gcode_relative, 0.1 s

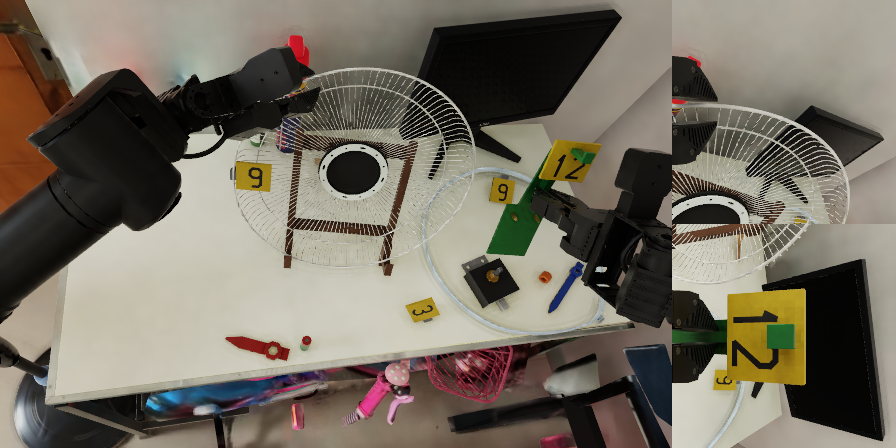R 471 -476 321, 76 -11 -64, -15 -99 0, 10. L 656 -116 377, 64 -64 -44, -74 -33 -59, 19. Camera 158 -11 893, 44 -20 -87, -15 -98 14

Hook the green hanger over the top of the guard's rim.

T1 G91 G1 X0.0 Y0.0 Z0.0 A0.0 B0.0 C0.0 S0.0
T2 G91 G1 X0.2 Y0.4 Z0.2 A0.0 B-0.1 C0.2 S0.0
